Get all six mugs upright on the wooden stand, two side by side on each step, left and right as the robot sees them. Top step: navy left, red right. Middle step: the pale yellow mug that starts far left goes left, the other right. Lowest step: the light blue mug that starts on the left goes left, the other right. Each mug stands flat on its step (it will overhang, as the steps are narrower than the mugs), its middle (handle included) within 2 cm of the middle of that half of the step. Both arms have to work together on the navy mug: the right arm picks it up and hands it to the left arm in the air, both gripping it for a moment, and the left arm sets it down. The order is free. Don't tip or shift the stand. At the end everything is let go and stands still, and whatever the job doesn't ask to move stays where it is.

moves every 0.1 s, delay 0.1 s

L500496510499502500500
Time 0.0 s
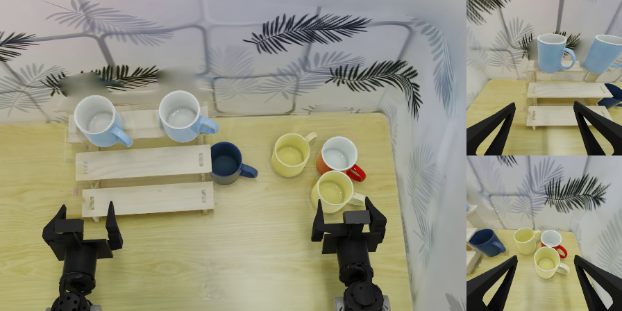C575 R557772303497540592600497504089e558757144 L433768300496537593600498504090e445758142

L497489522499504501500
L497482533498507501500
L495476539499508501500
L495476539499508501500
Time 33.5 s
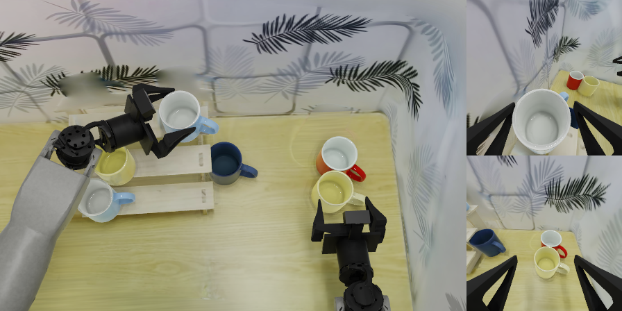C575 R557772303497540592600497504089e558757144 L480758345585530543545499411090e394747220

L501500503500499500476
L501500501500500500485
L501500501500500500485
L500500501500500500485
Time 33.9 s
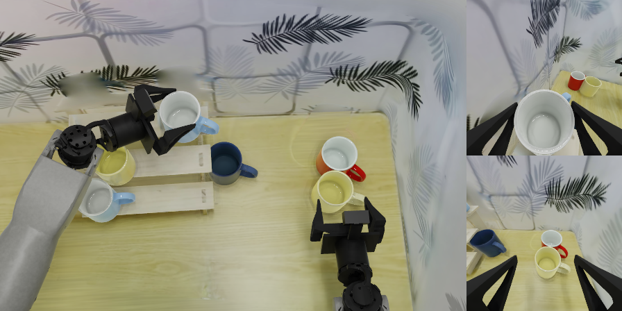C575 R557772303497540592600498504089e558757144 L480758346585529544546499411081e394748220

L500492499
L500483497500499500490
L499484490500493500490
L499484482502488499490
L497487476502485498490
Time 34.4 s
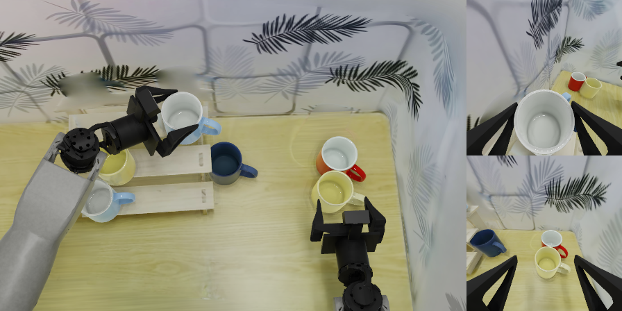C575 R557772303497540592600498504089e558757144 L481755344581531549552500415081e394749218

L500497478500491498490
L502498475499490498490
L498496477500485499490
L500489482503489498490
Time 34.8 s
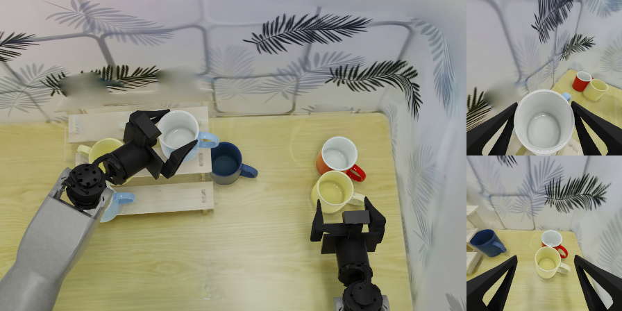C575 R557772303497540592600498504089e558757144 L478757335570533563567499426081e394753204

L504497476501490498490
R492507503501498500460 L499502475501485499490
R492507503501498500460 L499497482502489498490
R489512504500496500460e508502504 L502504477501490498490
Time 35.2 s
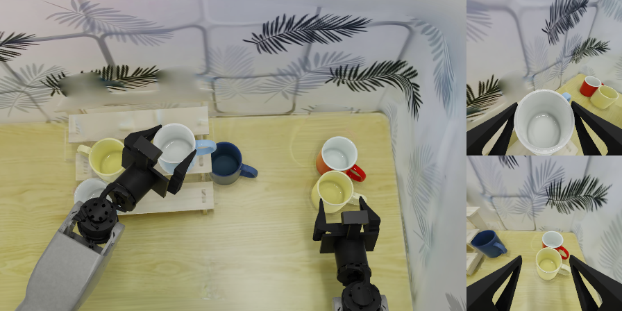C575 R555773303496539592600498505064e559757145 L477756327557532576580500440081e399757190

R481516507501493500479e510503508 L498506479501487499490
R476520510502492500495 L497503479503486498490e527509460
R474524510501492500500 L501508478501488498490e527508463
R475523510501492500500 L498510482501488498490
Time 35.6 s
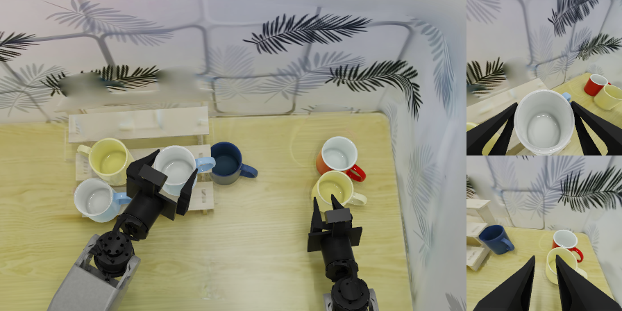C575 R549779305489538592599498513032e562758147 L477761320545532583588500452081e405759178

R475523511502492501500 L497509485502490498490
R476523511502492500500 L496510487502490499490
R484517508501494500500 L498505491502493499490
R483516508501494500500 L499505494502495499490
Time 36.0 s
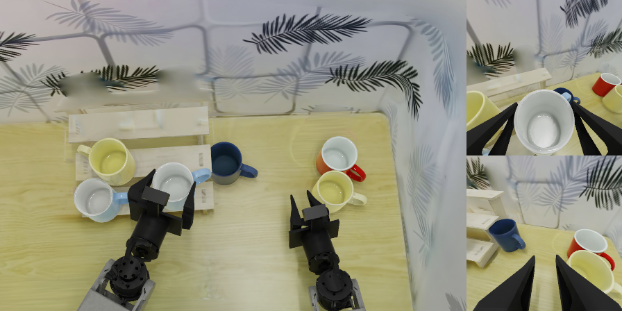C575 R538789309478535591597500524032e563760152 L475768313531532589594500467081e413761166

R478520510502493500500 L497506496502494499490
R477525513501492500500 L493510496502493499490
R483517509501494500500 L496506497502495499490
R488514510501496500500 L496505498502496500490
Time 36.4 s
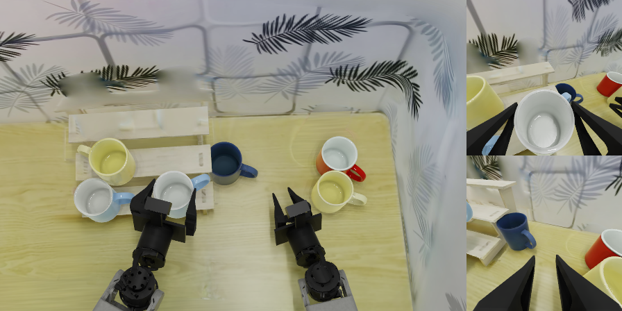C575 R528798312467534588594500535032e564762158 L474774310524532592597499475081e417761161

R486515509501495501500 L496503500502495500490
R487517510501495500500 L497504500502496499490
R488512509501496500500 L498503500502497499490
R491510507501497500500 L497501500502497500490
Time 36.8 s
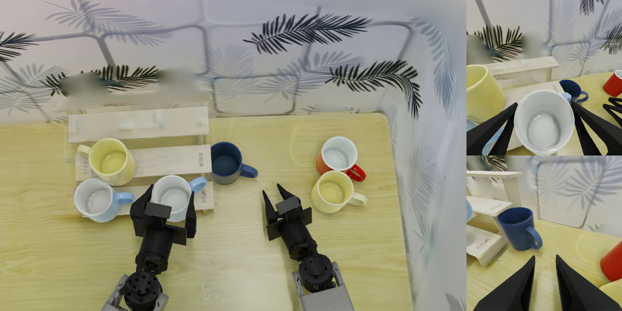C575 R524804315462533587592500540032e564763163 L473777309519532593598500480081e419761159

R495505505 L497497501502498500490
R496505504500498500500 L498497502502498499490
R495506503 L498498503502498499490
R495506504500498500500 L497499503502497499490
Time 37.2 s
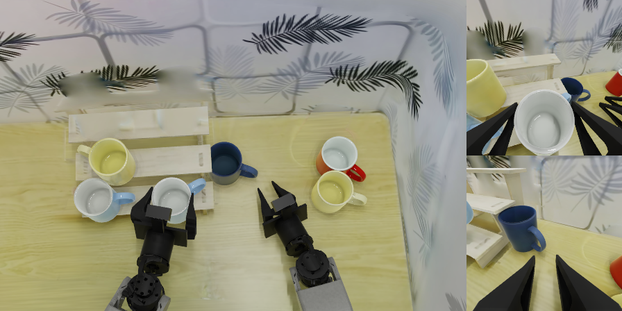C575 R521806317459532586590501543032e564764166 L472780309517532593598500482081e421761158

R495504504 L497499503502497500490
R495505504501498500500 L497498503503498500490
R495505504 L497498503503498500490
R497503502 L498497502
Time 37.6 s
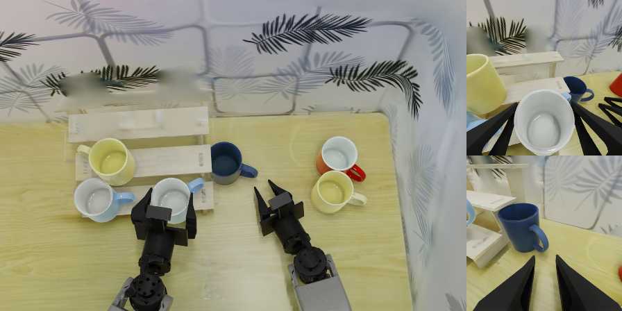C575 R519809318457531585589501545032e564765169 L472782309514532594599500485081e422761157

L499495502
L500493502
L499492502
L499492502
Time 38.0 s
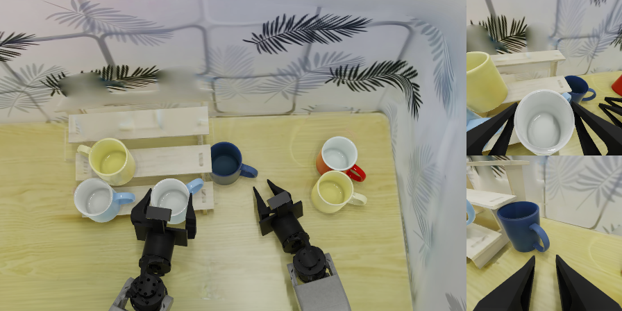C575 R518810319457531585589501545032e564765170 L471783309513532594599500486081e423761157

L500494502
L499496502
L499498501
L500498501
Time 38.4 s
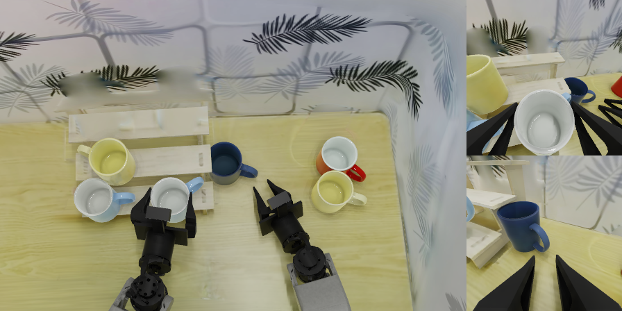C575 R518810319457531585589500545032e564765170 L471782309513531594599500486081e423761157

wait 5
R497503507 L498505500
R495505512 L498509500
R496503513 L497512500
R497501511 L498511500
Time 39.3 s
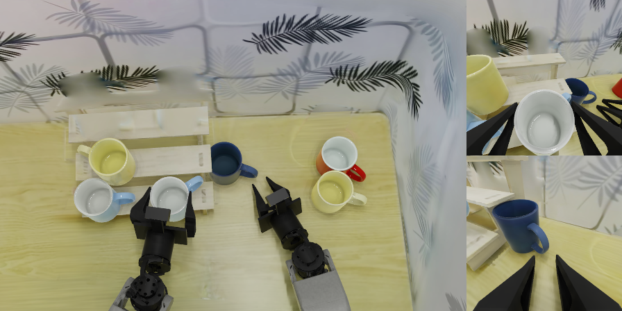C575 R518811321457532584589500546032e564765172 L471782310513530595599500487081e423761157

R496503508 L499508500
R495503507 L500507500
R496503506 L501507500
R497501504 L501505499
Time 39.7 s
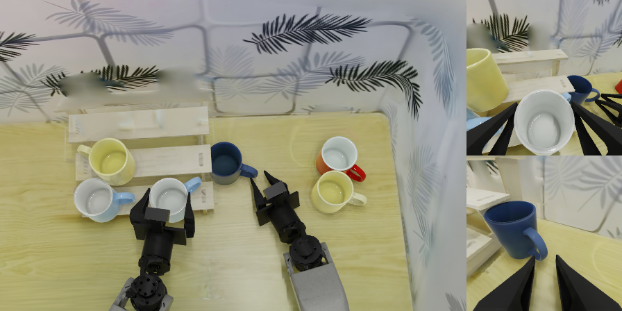C575 R517812325457531584589500546032e562766176 L470785310512530595599500487081e423761157

R497502504 L501505499
R497503505 L502505499
R497502504 L502505499
R498500502 L502504499
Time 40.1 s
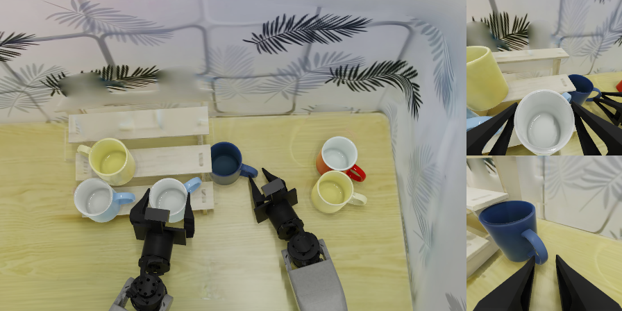C575 R516813326456532584589500546032e561766178 L470786310512530595599500487081e423761157

L502503499
L501503499
L502503499
L502503499
L501503499
L501502499
L500502499
L500502499
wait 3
R500500500500499500468 L500502500499500500514
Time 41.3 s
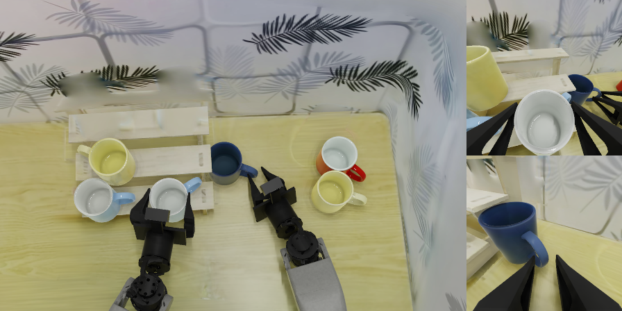C575 R515812327456531584589500546032e561766178 L470786310512530595599500487081e423761158

R501500500500499500468 L500502500499500500510
R501500500500500500483 L500501500499500499508
R501502500499500500488
R501502500499500500488
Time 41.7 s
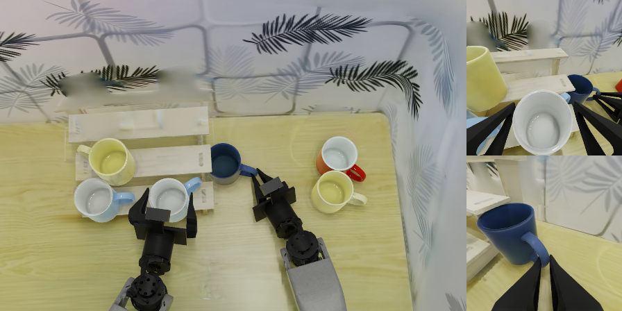C575 R515812327456530584588500547013e561766178 L470786310513530595599500487089e423761158

R501502500500500499488
R505500499 L499492495
R511498499 L499483491
R516497499 L504479495501504500500
R520497498 L510485498500508500500
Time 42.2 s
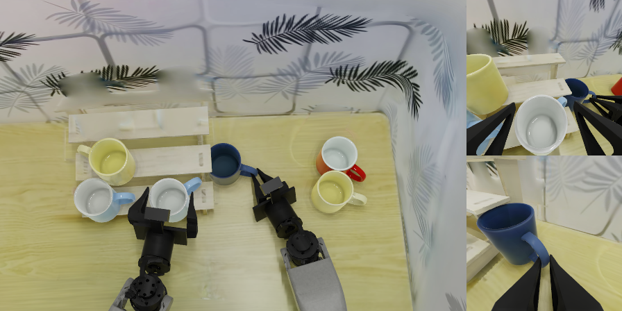C575 R515812327455531584588500547013e562766178 L471781309514529595599499486089e422761157

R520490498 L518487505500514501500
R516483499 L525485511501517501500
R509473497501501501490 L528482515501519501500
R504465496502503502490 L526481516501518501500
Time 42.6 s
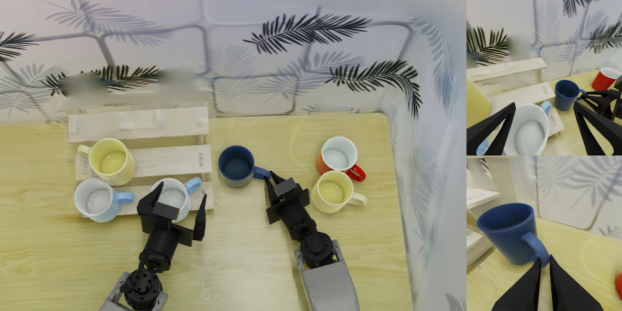C575 R523811325457535583589500546013e565766175 L480777310533530590594498466089e416761163

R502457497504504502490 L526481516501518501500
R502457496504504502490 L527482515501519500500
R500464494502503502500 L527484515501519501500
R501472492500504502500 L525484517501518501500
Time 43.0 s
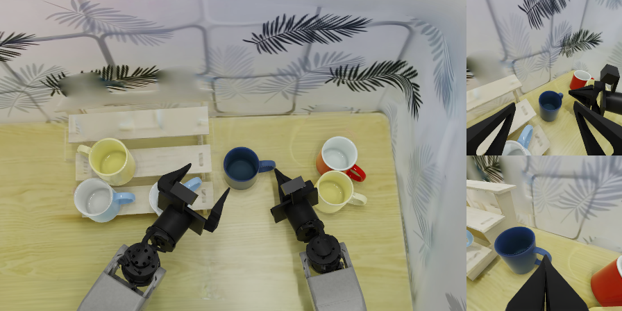C575 R526795324461531587591498542000e566765170 L493769314557529577581498441089e409761177

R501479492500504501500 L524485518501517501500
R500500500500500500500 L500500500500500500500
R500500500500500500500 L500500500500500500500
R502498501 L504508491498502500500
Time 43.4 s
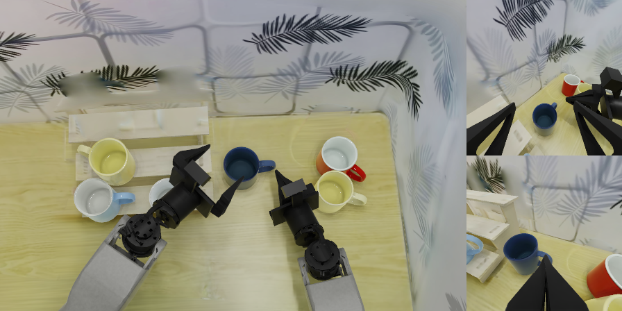C575 R526792322464533587592499539000e565764167 L499764319567528568571500430089e407760190

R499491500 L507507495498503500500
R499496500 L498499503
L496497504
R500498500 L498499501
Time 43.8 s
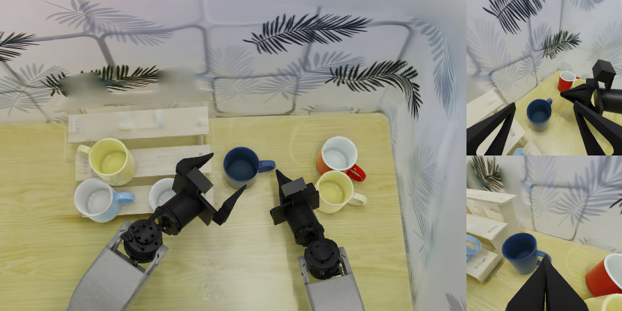C575 R526791322464533587593499538000e565764167 L501767317569529566569498428089e406760188

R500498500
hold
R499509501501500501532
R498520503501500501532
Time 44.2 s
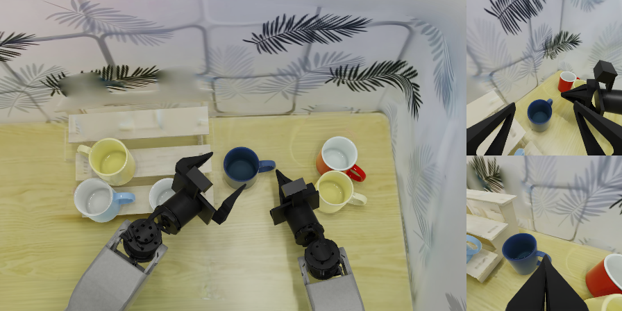C575 R526790322464532588593499538000e565764167 L501767317569529566569498428089e406760189

R501528504500500500525
R502524506500499500506
R502518507
R502514506
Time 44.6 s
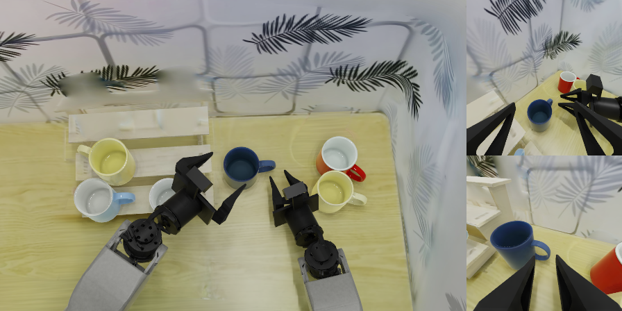C575 R527801322464532588593499538032e565764169 L501767317569529566569498428089e406760189

R501510505
R501508504
R501507503501500501500
R501506503
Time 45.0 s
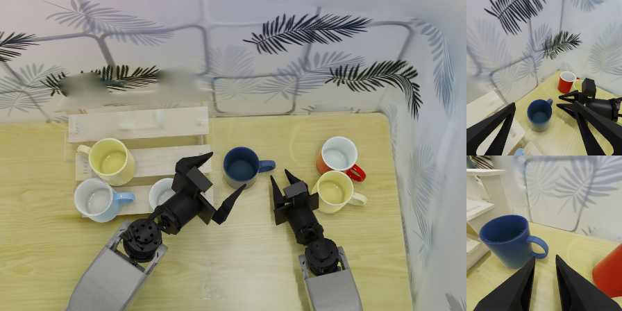C575 R528806324464531588592499538032e564765171 L501767317569529566569498428089e406760189

R500506503
R500506503
R500505504
R500503503
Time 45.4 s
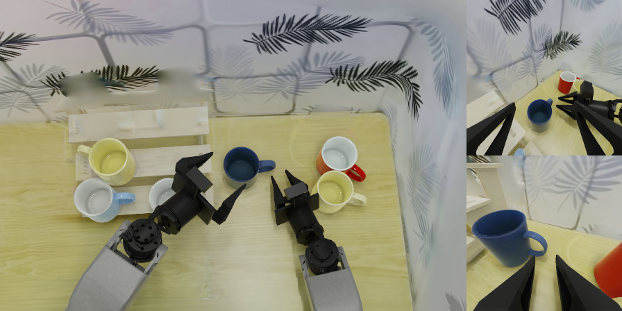C575 R529808324464531588592499538032e564765172 L501767317569529566569498428089e406760189

R499500502
R498498502
R499497502
R499498502
R499499501
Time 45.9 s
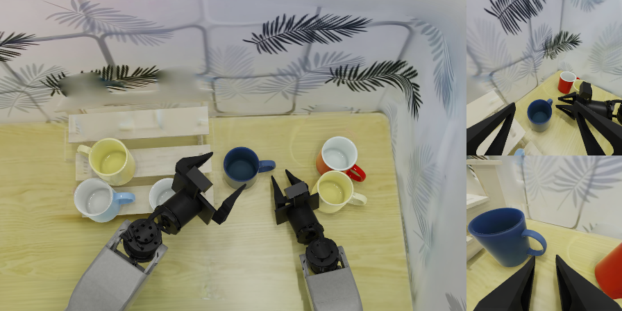C575 R529809325464531588592499538032e564765173 L501767317569529566569498428089e406760189

hold
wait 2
R497503506
R494505511499499500500
R495504512
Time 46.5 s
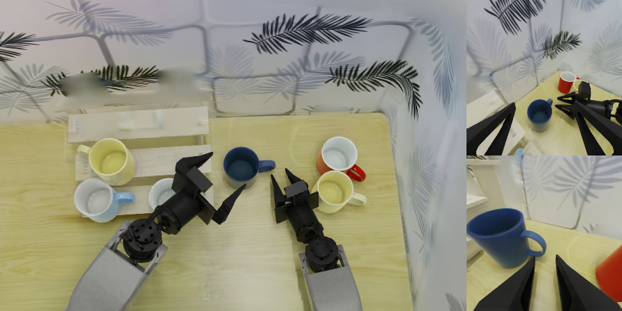C575 R529810326464531588592499538032e564765174 L501767317569529566569498428089e406760189

R495502511
R497503508
R497504507
R497504506
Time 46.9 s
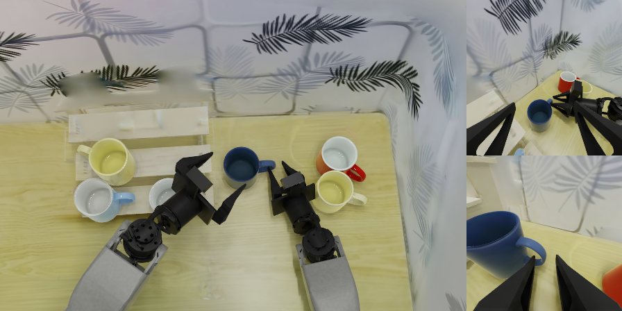C575 R527811330463531588592500539032e563766178 L501767317569529566569498428089e406760189

R498503504
R498502505
R497502506
R498502505
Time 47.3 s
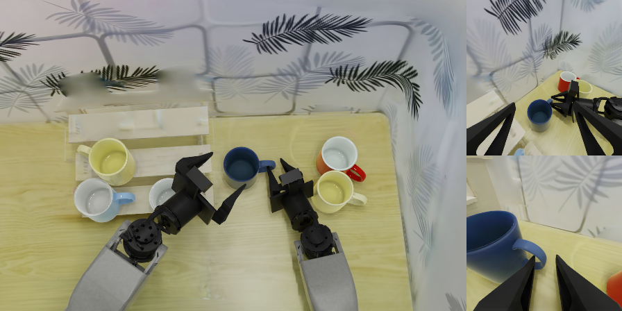C575 R526812332463531587592500539032e562766180 L501767317569529566569498428090e406760189

R499500503
hold
hold
hold
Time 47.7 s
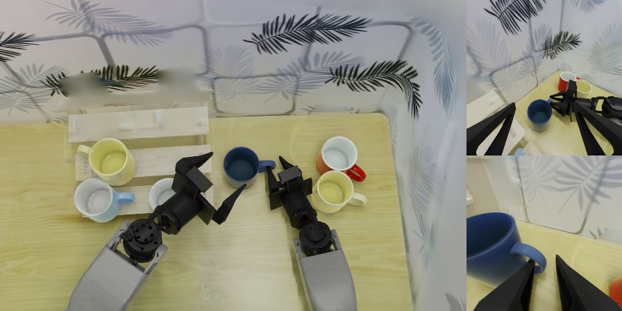C575 R526812333463531588592500539032e562767182 L501767317569529566569498428090e406760189

R500501499500500500468
R500501499500500500468
R500501499500500500483
R500501500500500500490
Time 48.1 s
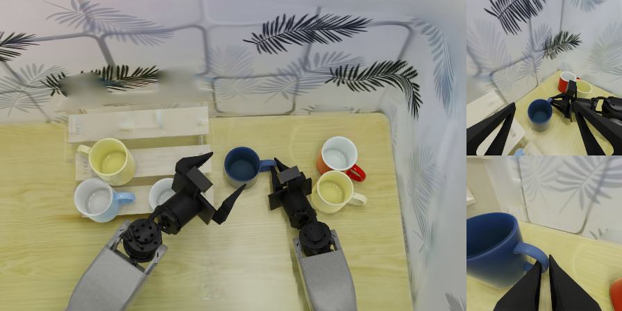C575 R525812333463531587592500539011e562767182 L501767317569529566569498428090e406760189

R500500500500500500490
R500500500500500500490
R501492500
R502483500
R499473496
R495465494
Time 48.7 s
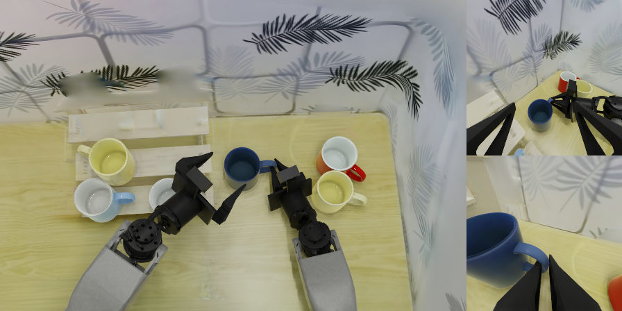C575 R525811332463534587592500539011e562767180 L501767317569529566569498428090e406760189

R496458494 L504498503500502500500
R499455494 L507496506500505500500
R500467496 L505495507501504500500
R505470501 L507494511501507501500
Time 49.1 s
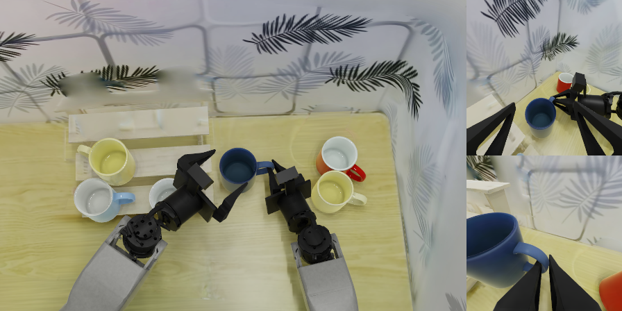C575 R523798329463533587592500539011e562766175 L502765318572529564567498426090e406760192

R507472503 L512494510500510501500
R505473504 L509497509500507501500
R504474505503500501490 L506495511501506500500
R503479505 L507498509501507500500
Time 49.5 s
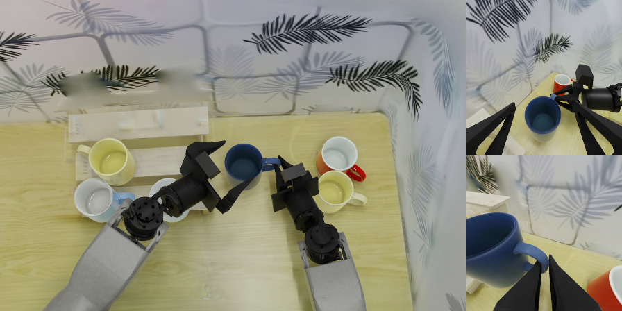C575 R526791329463533587592500539011e564766174 L506764321577529556559499419090e406759199

R503478505 L506500509501506501500
R503479505 L506500506500505501500
R502483505 L504499504
R501484504 L503499503
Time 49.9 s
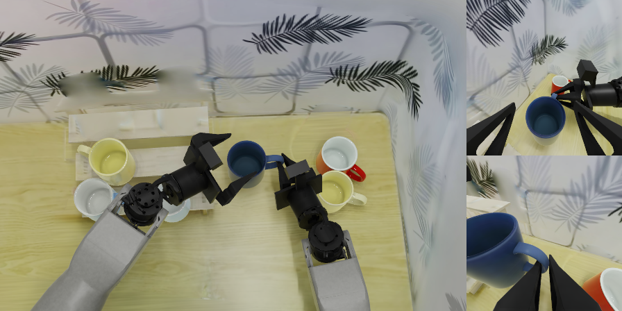C575 R528787329464534587592500538011e565766175 L508763324582529550552499415090e405758205

R500484504 L504501501500502500500
R500482504 L505502501500503500500
R501482504 L504503502500503500500
R501482504 L503500503501503500500
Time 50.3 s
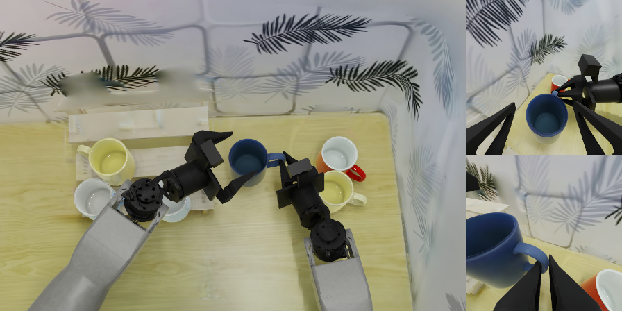C575 R528785330464534587592500538011e565765175 L509764325583530547550499413090e405757207

R500484504 L502498502
R499487504 L502499501
R499489503 L502501499
R499490503 L502502499
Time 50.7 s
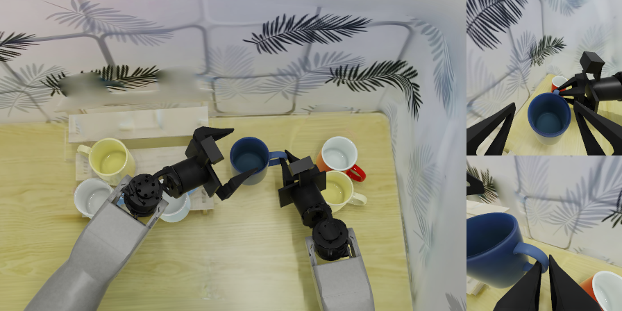C575 R529783330464534587592500538011e566765175 L509763326584529546548500412090e405757209

R499490503 L501502499
R499491503
R499494502
R500497501
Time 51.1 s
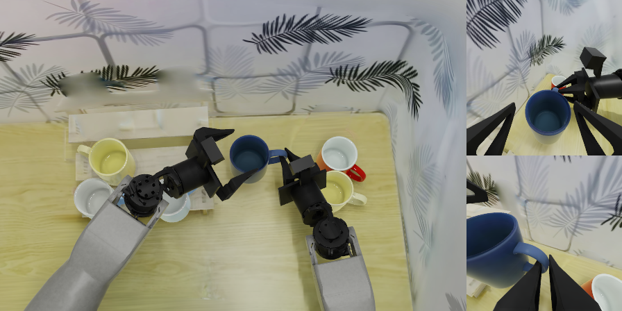C575 R529782331463532587592500539011e566766175 L509763326584529546548500412090e405757209

hold
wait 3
L505504500
L509507500499499499500
L509506500
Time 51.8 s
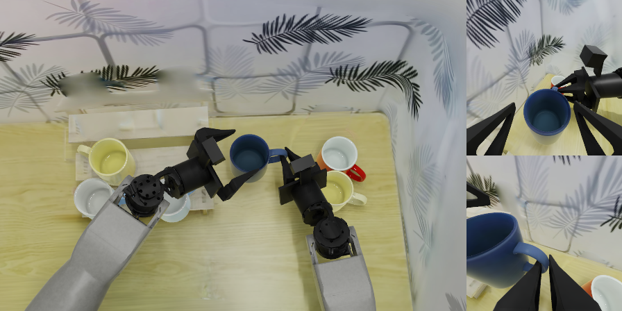C575 R529781331463532587592500539011e566766176 L511764325584529546548499412090e406757209

L506505501
L503505503
L502508504
L503506503
